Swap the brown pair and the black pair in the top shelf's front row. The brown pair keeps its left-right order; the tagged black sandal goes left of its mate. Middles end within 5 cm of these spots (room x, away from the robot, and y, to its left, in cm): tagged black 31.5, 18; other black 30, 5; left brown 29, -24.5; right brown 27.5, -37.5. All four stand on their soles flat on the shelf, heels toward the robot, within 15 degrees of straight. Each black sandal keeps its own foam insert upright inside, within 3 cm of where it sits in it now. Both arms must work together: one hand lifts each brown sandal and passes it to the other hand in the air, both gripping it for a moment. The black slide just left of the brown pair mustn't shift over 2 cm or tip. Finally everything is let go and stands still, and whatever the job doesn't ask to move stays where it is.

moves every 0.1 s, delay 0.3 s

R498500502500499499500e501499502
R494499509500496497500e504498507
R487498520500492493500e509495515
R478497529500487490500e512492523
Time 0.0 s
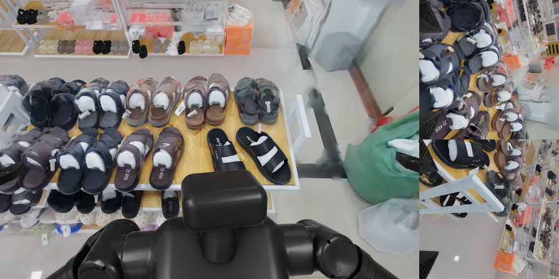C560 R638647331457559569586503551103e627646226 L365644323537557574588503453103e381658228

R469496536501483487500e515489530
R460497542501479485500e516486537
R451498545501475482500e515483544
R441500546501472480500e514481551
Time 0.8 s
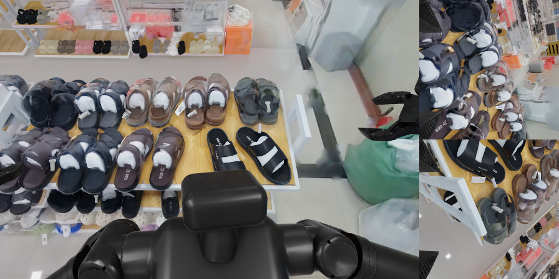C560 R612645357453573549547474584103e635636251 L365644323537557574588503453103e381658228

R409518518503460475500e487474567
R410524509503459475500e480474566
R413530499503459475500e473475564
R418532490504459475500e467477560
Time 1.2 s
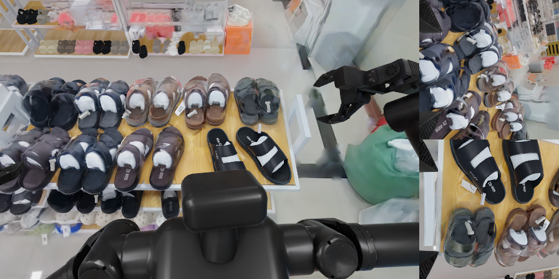C560 R579648369460586532490461592103e633627275 L365644323537557574588503453103e381658228

R424534483504459475500e462478556
R432536477503460476500e457480552
R442537473502461477500e455482545
R451535471503463478500e454485539
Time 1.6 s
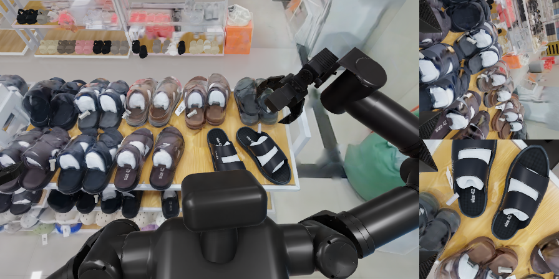C560 R545660368478595520430470565103e622618299 L365644323537557574588503453103e381658228

R460533472503466480500e455487533
R468531472502469482500e457490527
R476528476502473484500e461492521
R482523479502477486500e465494516
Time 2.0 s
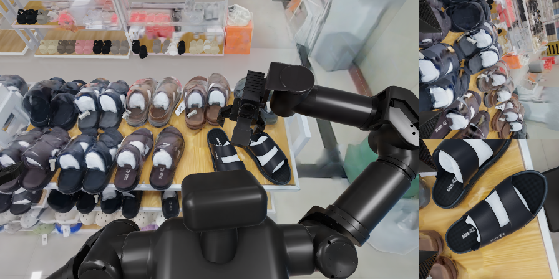C560 R523673357499598519402495517103e604611317 L365644323537557574588503453103e381658228

R488518483501481489500e472495512
R492513488501486492500e479497508
R495508493501492495500e487498504
R498504497500497498500e494499502
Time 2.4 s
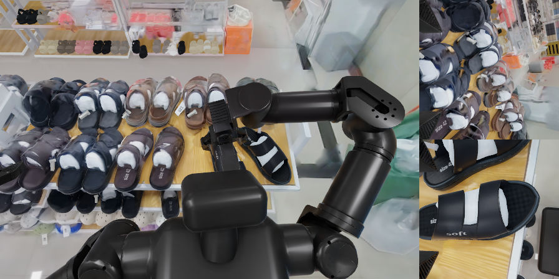C560 R514684348511596524403516481103e590608324 L365644323537557574588503453103e381658228

hold
hold
hold
hold
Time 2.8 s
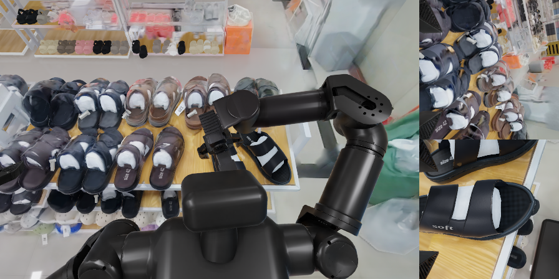C560 R512686345514595526406522472103e585607326 L365644323537557574588503453103e381658228

L501500502500501501500e499499501
L504500509500503506500e497497505
L509500519500507512500e494495510
L516499528500511517500e492491515
L523498535501514522500e490488520
L531497541502518527500e489485524
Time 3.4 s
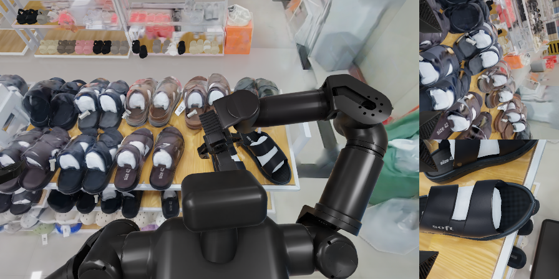C560 R512686345514595526406522472103e585607326 L366644325536559573587508451103e380658230

L539497545502521530500e488482527
L548498546503525533500e489479530
L559499545505529535500e490476532
L568502541505531536500e492474533
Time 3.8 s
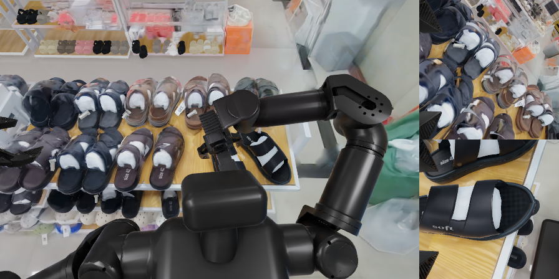C560 R512686345514595526406522472103e585607326 L375643340529569567567535435103e377653237

L575508534505534536500e494472534
L581514524505537536500e496470533
L582522513505539534500e499469531
L582531501503540533500e501468530
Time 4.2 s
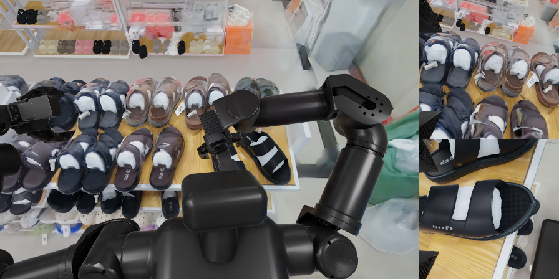C560 R512686345514595526406522472103e585607326 L398644358518577562512560421103e373643249

L575542488500540531500e504469529
L568549476498540529500e506469527
L555550468497538526500e507469523
L541545463497536524500e508470520
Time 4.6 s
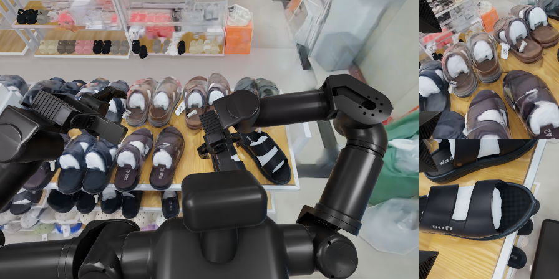C560 R512686345514595526406522472103e585607326 L430653363513580558442554438103e372631261

L528544460496532522500e509473517
L518543458494528519500e509476515
L509537460493524516500e509479512
L503529467494519513500e507483509
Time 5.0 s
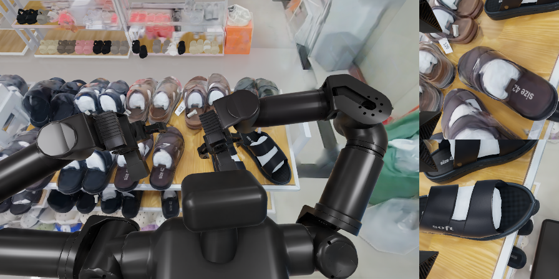C560 R512686345514595526406522472103e585607326 L451673350511587548405524479103e375620271

L500521475496514509500e506488506
L499512485497508505500e503493503
L499504494499503502500e501497501
hold
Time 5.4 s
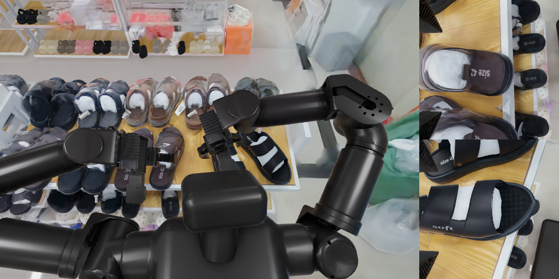C560 R512686345514595526406522472103e585607326 L455686336506593537400503509103e378613275

hold
hold
hold
L501506502
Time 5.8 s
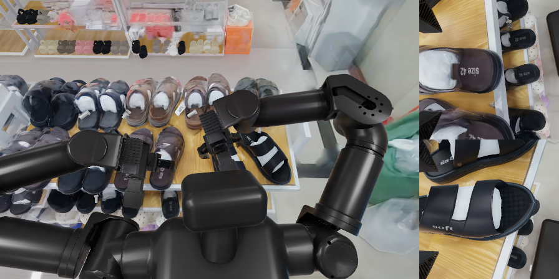C560 R512686345514595526406522472103e585607326 L455688333505593536401500513103e378611276

L501511504
L501515503
Re497489496 L502516503
Re496487495 L502516504
R502498500 L501516504
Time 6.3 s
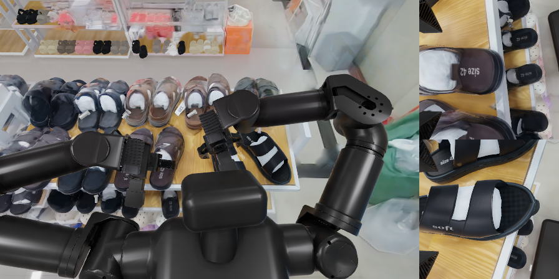C560 R512686345514595526406522472103e585607326 L455691335505593536401500514103e379611277

L501515504
R500501499 L501514504
R501503500 L500514504
R502506501e498493498 L500515504
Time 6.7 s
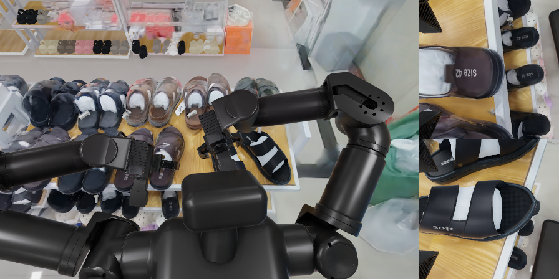C560 R512686346515595527407522472103e584604325 L456696337505593536401500514103e380611281

R503510503e498496499 L500516504
R504512504 L500516504
R503515503 L500516504
R503516503 L500516505
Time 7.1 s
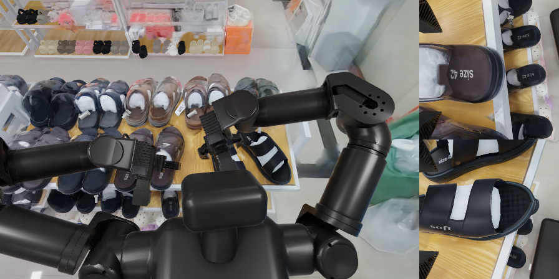C560 R512688346514596526406521472103e584604325 L456701339505593536401500514103e381611284

R503515502 L500515504
R502514503 L499513503
R502514503 L500512503
R502513503 L500509503
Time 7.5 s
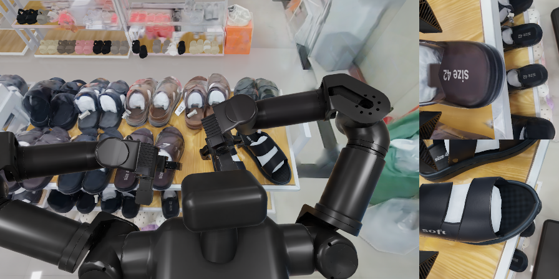C560 R513693347514595526406522472103e584605326 L457707341505593536401500514103e383612287

R502512503 L499507502
R502509502 L499504501499499500460
R501507501 L499502500500499500460
R500503501500500500460 L500500500500500500460
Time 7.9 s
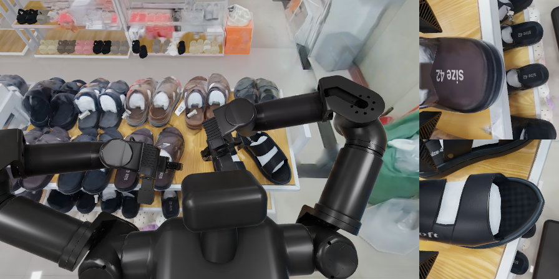C560 R514698349514595526406522472103e584608327 L457711342505593536401500514103e384612290

R500500500500500500460 L500500500500500500466
R500500500500500500461 L500500500500500500466
R499501500500500501470 L500500500500500500466
R499501500500500501470
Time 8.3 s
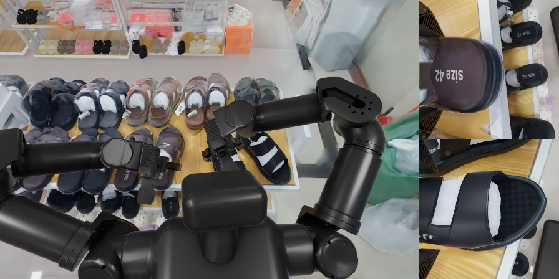C560 R515700349515595526407522472095e584609327 L457711342505593535401500514090e384612290

R499500500500500500466 L500495500
R499499500500500500466 L500490500
R499498500500500500466 L500490501
R499494500 L500487503
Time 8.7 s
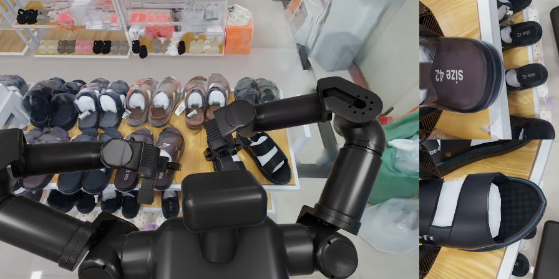C560 R515700349515595526407522472090e584608327 L457711342505593535401500514090e384612290

R499490500 L500485502
R499485500 L501482504
R500482502 L500482504
R500481503 L500482505
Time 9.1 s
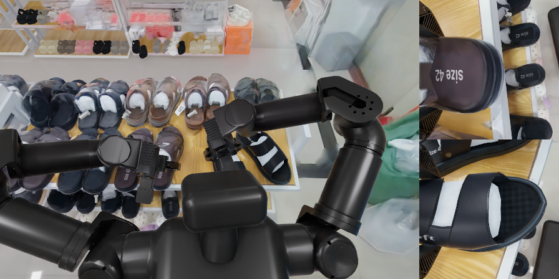C560 R515699349515596526406522472090e584608327 L457707341505594534401500514090e383611288

R500483503 L500483505
R500485503 L500486505
R501488502 L499489504
R501491502 L499493503
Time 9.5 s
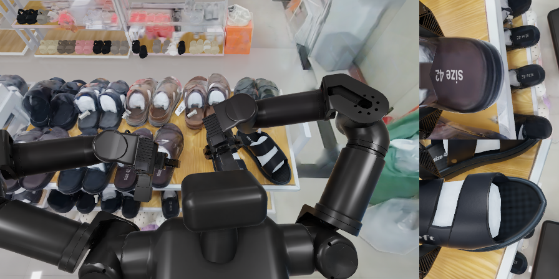C560 R515694348515596526407522472090e584605326 L457702341505594534401500514090e383609286

R501494502 L500495503
R501496502 L500497503
R501497502 L500497503
R500497501 L499498503
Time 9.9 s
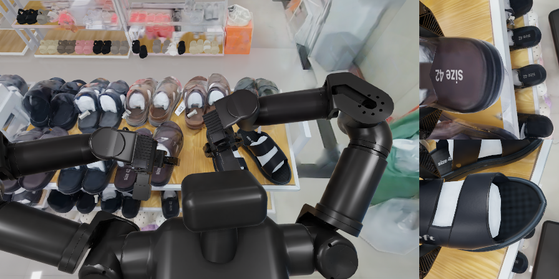C560 R515691348515596526407522472090e585604325 L457699341505594535401500514090e383608285

R500497501 L499498503
R500498501 L500499502
hold
hold
hold
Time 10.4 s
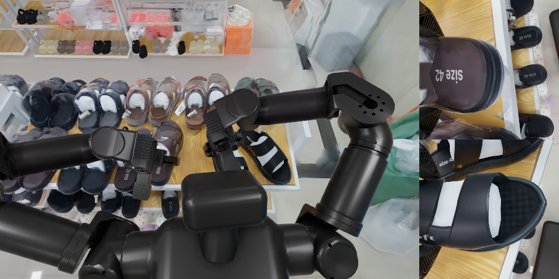C560 R515690349515595526407522472090e585604325 L457698341505594535401500514089e383608285

hold
R495500499500492500490 L499494500
R489500497500483500490 L499488500502500500490
R485501496500480500490 L499484502503500499490
R485501495500480500490 L501484500
R485501495500480500490 L500484500502500499490
R485501495500480500490 L499484502503500500490
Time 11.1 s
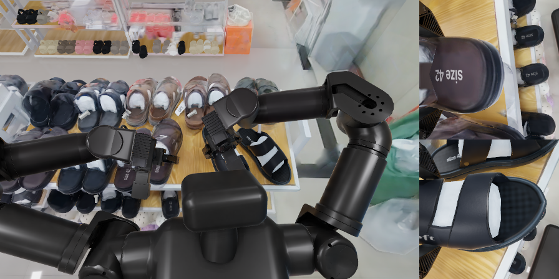C560 R512689348511595528412522458090e584604325 L456695342505593536401500513089e382608284

R485501496500480500490 L500485500503500500490
R486501496500480500490 L501485499
R485501495500480500490 L500484499502500499490
R485501494499480500490 L499484501503500499490
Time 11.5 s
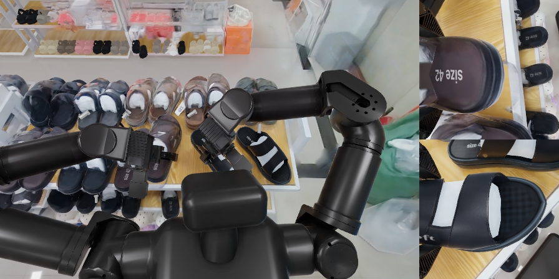C560 R507689347502595530427522435090e580604326 L456689342505592539401500513089e381608281

R485501494499480500490 L498486501503500499490
R485501495500481500490 L497488499
R484502494500480500490 L494492499502500499490
R484502494500480500490 L490494501
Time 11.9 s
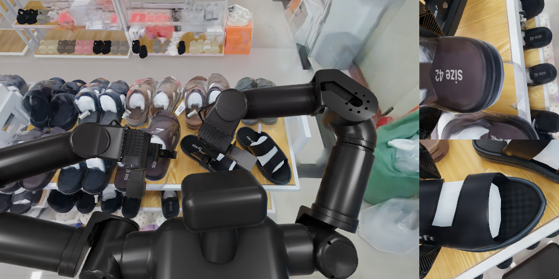C560 R502690345494595530449523417090e577606328 L455684342505591542401500513089e380608278

R484501493499480500490 L487498499
R484501493499480500490 L486499500
R484501493499480500490 L486499500501499500490
R483501492499480500490 L486499500
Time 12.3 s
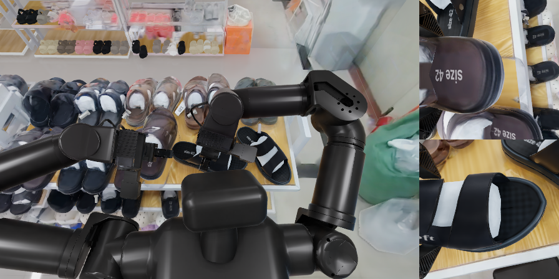C560 R496690343486595528474523406090e573610331 L452681342506590544401500513089e378611274

R482502493499480501490e489520506 L486500500
R482502493499480501490e496505501 L486500501501499499490
R484501495500480501490 L486499500
R485501496500480500490 L487499499
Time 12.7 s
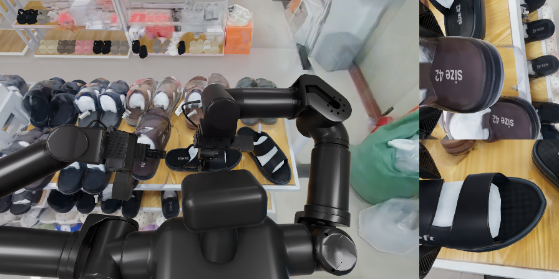C560 R491690342480595523502524403090e568618333 L447681341505589545401499513089e375617270

R486503496499480500490e510485495 L486499500501499499490
R486505497499479500490e513468491 L486500500
R492504504502480498490 L487500500
R493505505502481498490 L486500500501499499490
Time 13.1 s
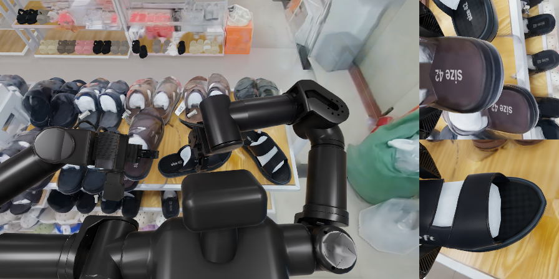C560 R484690341473595515528523407090e568619334 L441680341505589546401499512089e373624266

R491505503501481499490 L486500500
R491506503501481499490 L487499500
R490506503500482499490 L487499500501499499490
R490506503500482499490 L487499500
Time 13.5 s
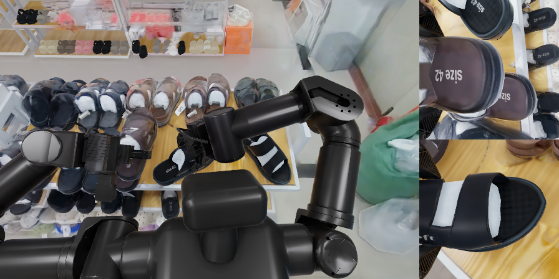C560 R478691341469595507554523419090e572611331 L435680341504588547401499511089e372632263

R489505503500482499490 L487499500
R488506502500481499490 L486499500501499499490
R487506503500481499490 L486499500
R488507502500482499490 L487499500
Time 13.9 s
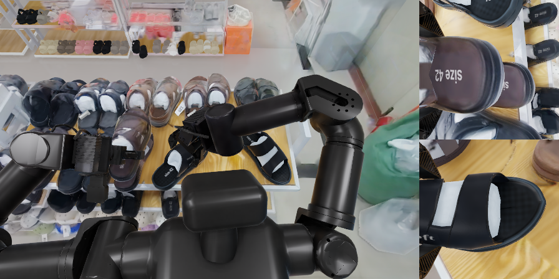C560 R473693342469595499574524437090e572610331 L429680341504588547401499511089e372638260

R487506502500482500490 L487499500501500499490
R487506502499481500490 L487500499
R487507502499481499490 L489501499
R487507502500482499490 L490500500501499499490
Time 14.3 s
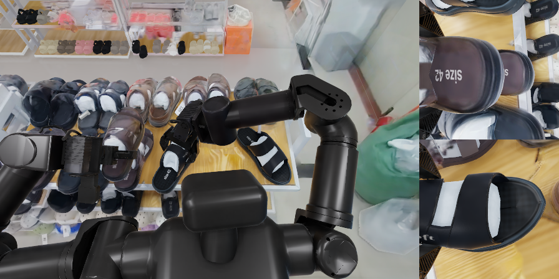C560 R467694343470595492588524459090e568612332 L423680341504587549400499510089e372643258

R489507501500485500490 L494500499
R491508501500488500490 L498501499
R495509500500493499490
R497510499499496499490
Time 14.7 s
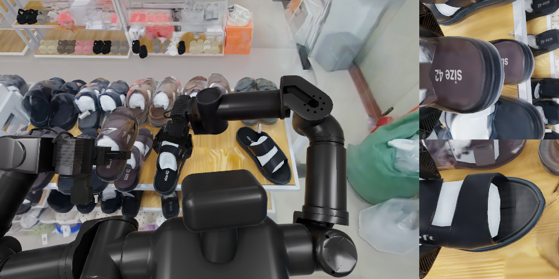C560 R462695344474595484596524484090e562617333 L418680341504587550400500509089e373647256

R500508499
R500507499
R500505498500500500514
R500504498500500500514
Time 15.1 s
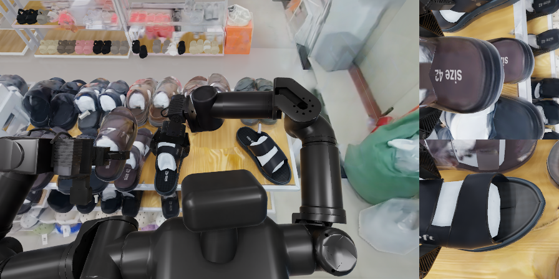C560 R460698344475595481597524493090e558620334 L418680341504586550400500509089e373648256

R502501499500500499513
R503499500500500499507 Le499495499
R503494500e504502500 L501499500e499494499
R504491501e505501500
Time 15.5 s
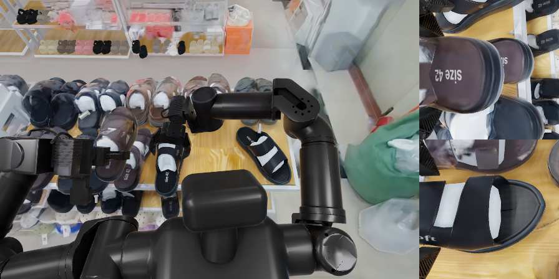C560 R460698344475595481597524493099e558620334 L418680341504586550400500509089e373648256

R502495500
R503494500 L501495500
R504490500 L500491500
R505487502 L499487501
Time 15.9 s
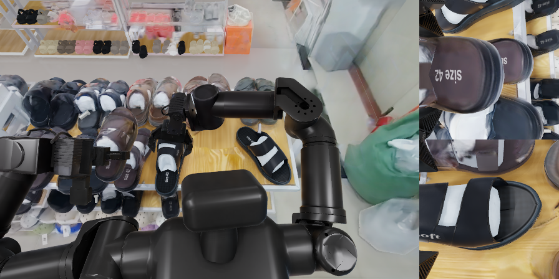C560 R461696345475595482597524493103e559620334 L418680341505587550400500509089e373646256

R505487502 L499486501
R505487502 L499484501
R504487502 L499484502
R504489502 L499486502
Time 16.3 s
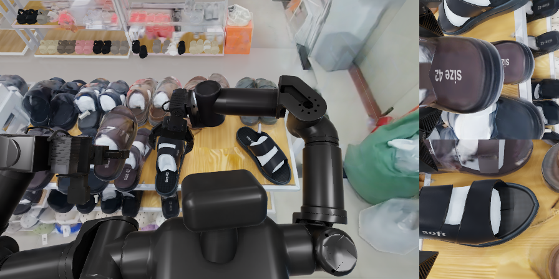C560 R462691345475595481597524493103e560619334 L418677340505587550400500509089e373645256

R503492502 L499489502
R502496501 L499493502
R502498500 L499495501
R502500499 L500497501
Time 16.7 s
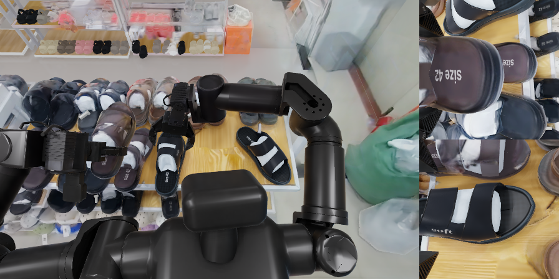C560 R463686346475595481597524493103e561617333 L418672340505587550400500509089e372642257

R501501499 L500498501
R501502498
R501502498
R501502499
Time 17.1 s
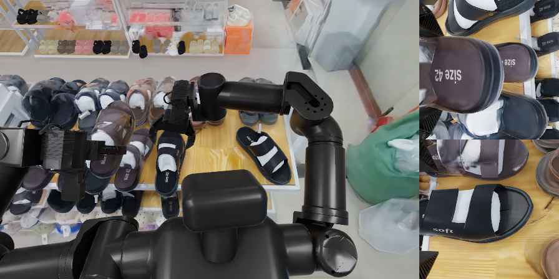C560 R463685347475595482597524493103e561616333 L418670340505587550400500509089e372641258

hold
hold
hold
hold
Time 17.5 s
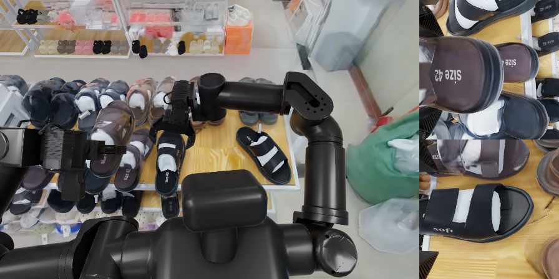C560 R464685347475595482597524493103e561616333 L418670341505586550400500509089e372641258

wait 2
R499500499e500499500
R498498500498503502500e502498499
R497495501497506503500e505495498
R498493504496510504500e508491497
R497490506494513506500e510489496
R498488510493516506500e512487495
R499487515493519507500e513485494
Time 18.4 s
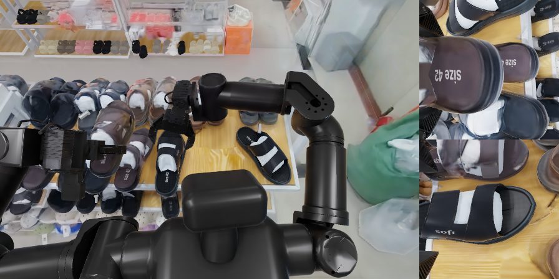C560 R462684346472594479596526486103e562615333 L418670341505587550400500509089e372641258

R500486519493522507500e515483493
R505486525493525507500e517481491
R509486531493528507500e518480489
R517488537493531506500e520480488
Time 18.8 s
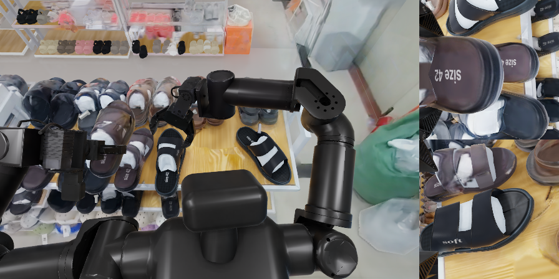C560 R460680350457587477586532460103e567610331 L418670341505587550400500509089e372641258

R524489542494533505500e520480486
R533492544494535504500e521480485
R543495544494536503500e522480483
R553498541494536501500e522481482
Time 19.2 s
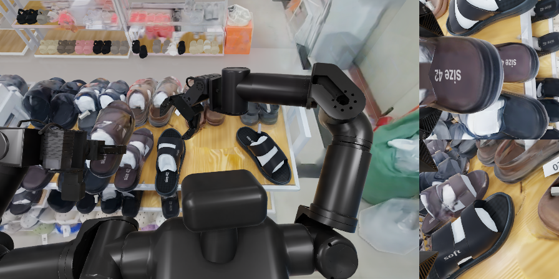C560 R463675362441580489558532425103e574603327 L418670341505586550400500509089e372641258

R562501537495536499500e522482480
R569505529494536497500e522483479
R574508518493535496500e522485479
R576510507493533495500e521487478
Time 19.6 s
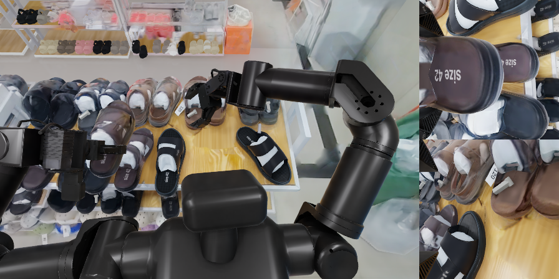C560 R480674379438578513511525404103e582595321 L418670341505586550400500509089e372641258

R576511496492531494500e521488478
R573511485490528493500e519490479
R568511476490525493500e518492479
R561510469490523493500e517493480
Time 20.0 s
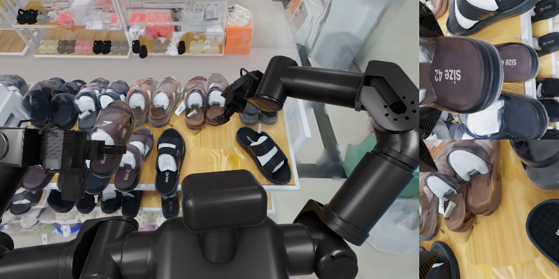C560 R509678385455583531464515408103e591590313 L418670341505586550400500509089e372641258

R554509463489519493500e516495481
R545506462489516494500e514496483
R537504462490513495500e513497484
R530503464491510495500e512498486
